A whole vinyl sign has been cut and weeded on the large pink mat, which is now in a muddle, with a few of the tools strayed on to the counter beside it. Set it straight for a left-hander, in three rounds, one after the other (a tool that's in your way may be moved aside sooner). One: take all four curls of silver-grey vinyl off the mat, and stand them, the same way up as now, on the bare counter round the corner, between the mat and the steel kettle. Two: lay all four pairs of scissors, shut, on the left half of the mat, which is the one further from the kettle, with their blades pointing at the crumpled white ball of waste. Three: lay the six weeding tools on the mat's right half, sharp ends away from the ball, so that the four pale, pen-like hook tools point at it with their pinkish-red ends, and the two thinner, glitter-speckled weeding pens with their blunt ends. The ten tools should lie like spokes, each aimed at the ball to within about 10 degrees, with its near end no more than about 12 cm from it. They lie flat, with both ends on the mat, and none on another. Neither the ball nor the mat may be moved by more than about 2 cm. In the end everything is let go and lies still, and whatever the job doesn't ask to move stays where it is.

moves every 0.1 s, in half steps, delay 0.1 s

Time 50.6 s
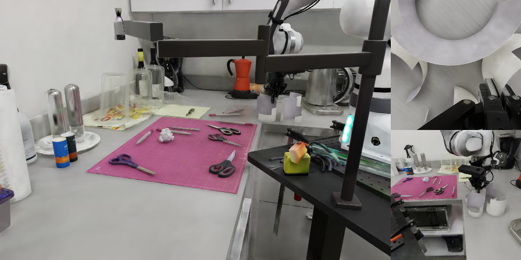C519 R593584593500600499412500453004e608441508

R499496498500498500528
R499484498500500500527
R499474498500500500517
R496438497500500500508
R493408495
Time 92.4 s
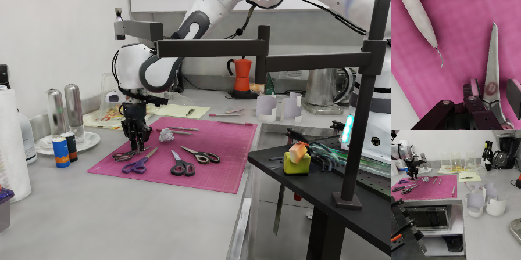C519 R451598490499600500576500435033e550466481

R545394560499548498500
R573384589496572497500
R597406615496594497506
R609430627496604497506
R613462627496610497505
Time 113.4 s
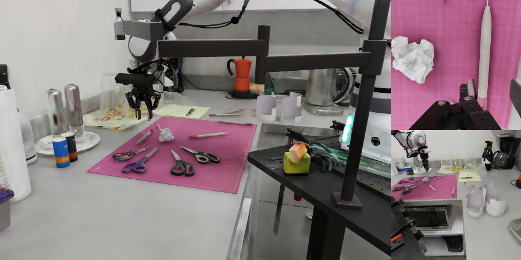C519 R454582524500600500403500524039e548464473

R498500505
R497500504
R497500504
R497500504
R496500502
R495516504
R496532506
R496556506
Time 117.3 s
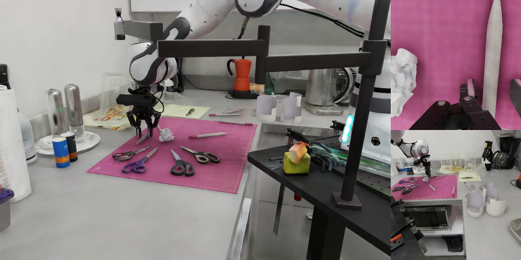C519 R453600526500600500403500524036e545478476

R504500498500498500464
R504500498500498500474
R504500498500498500484
R504500498500498500487
R504488498500498500487
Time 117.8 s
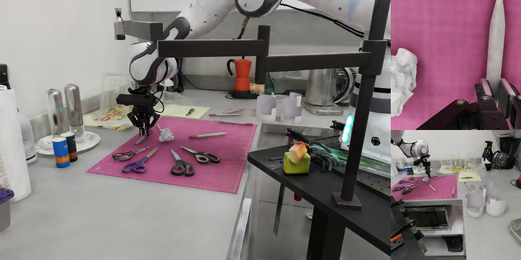C519 R453600526500600500403500524012e545478476

R504478498500498500487
R504444500
R506412499500496500490
R532382493500476500490
R564366484499456498490
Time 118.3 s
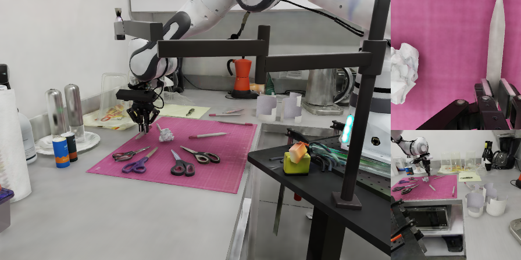C519 R452592526498600500402498521012e547470475

R608366476500426496490
R642370468500404496490
R667408463501388497490
R681444460501382497490
R685492459504378498490
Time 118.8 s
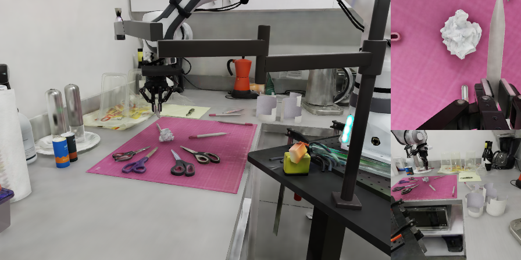C519 R472574523499600499407498464012e559447475

R681526460504376498490
R675552461503376501490
R668562465503376501490
R651564473503384501490
R634562479503392501490
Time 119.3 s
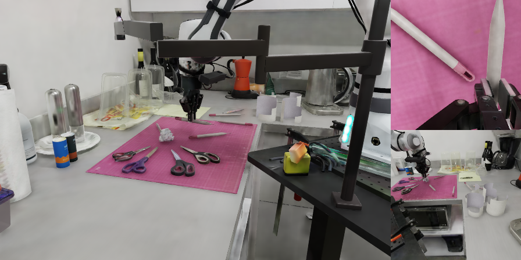C519 R504585515501600498460499408012e571435478

R591554486504422503490
R555548495502446504490
R519542502502470504490
R497544508504484503490
R486540513504490503490
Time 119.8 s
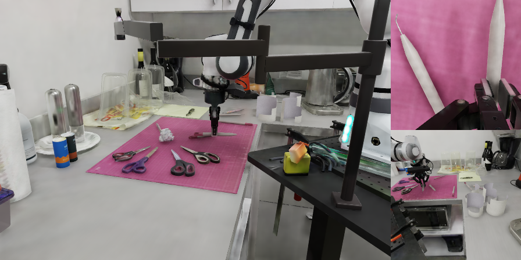C519 R519594511500600498494498400012e574436483

R486536516503494501490
R486526520
R483520524
R480514528
R480512528505496502490
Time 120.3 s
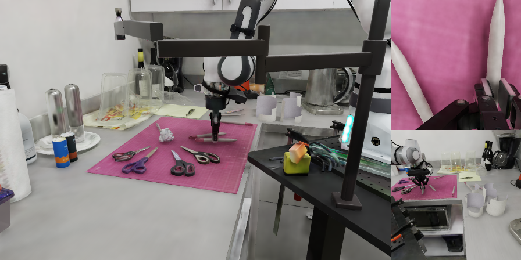C519 R519598510500600497495497400012e572438484

R482510527505496502490
R484510526
R484510526
R485508528
R486508522
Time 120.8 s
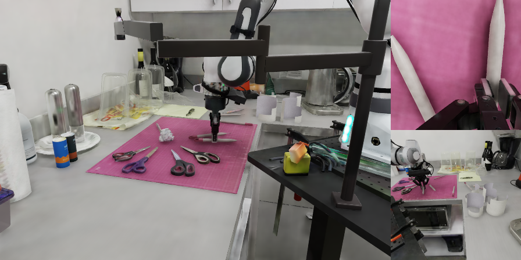C519 R518599511500600498496498400012e571439485

R489506514
R494506505
R496502500
hold
hold
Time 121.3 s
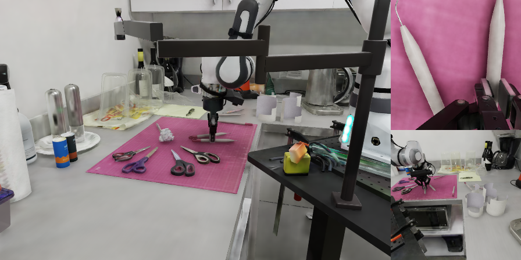C519 R516600513499600500498500400012e570441486

R502496499
R502496499
R502496499
R502496499
R502496499
R502496499
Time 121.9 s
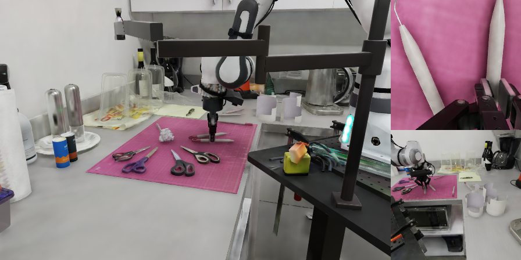C519 R516600513499600500497500400012e570441486

R502496499
R502496499500500500517
R502494499500500500517
R502486499500500500517
R504478498499500498509
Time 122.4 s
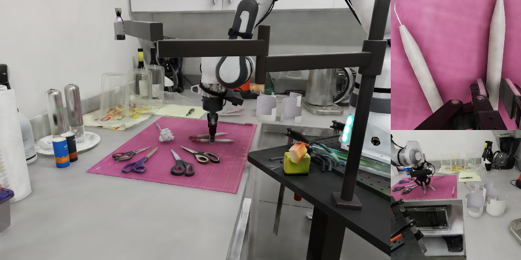C519 R516600513499600500497500400029e571440485

R511452508499502498500
R519430515
R538412546496510497500
R556402568496514497500
R573420595496516500509
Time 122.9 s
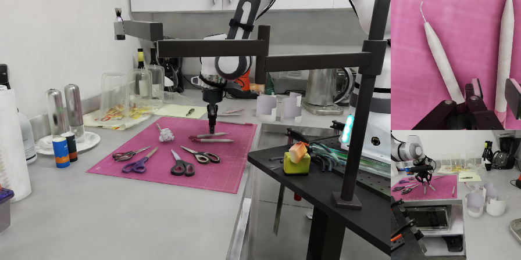C519 R518589521500600502492502400030e576435485

R582442609496518500509
R584470612493518499507
R580490612493518499500
R571500617493518499500
R565506624494518501500
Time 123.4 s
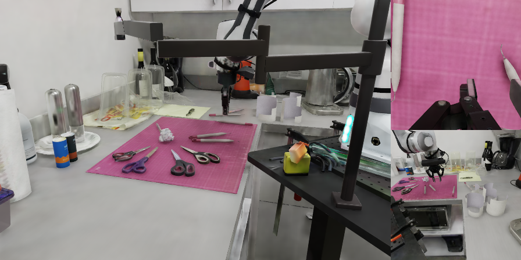C519 R535581545500600503478503403039e588431489

R557512621492518502500
R553518617492516502500
R537520589492512502500
R520522564492508502500
R502520532492502502500
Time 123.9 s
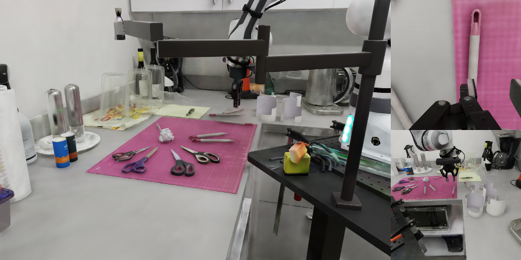C519 R547580566501600503466503406039e592433495

R493518512493498504500
R489516501493498504500
R490514498493498504500
R490512498493498504500
R490512498493496504500
